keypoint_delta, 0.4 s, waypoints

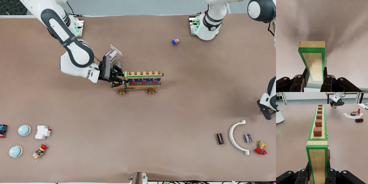R -84 868 407, 86 51 1, 1 0 -100, 32. L 868 993 278, 66 73 17, -26 1 97, 31. Camera 1038, -2 94 35, 100 2 0

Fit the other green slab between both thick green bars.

R500500500500500468499500532 L385381527446539466429543526
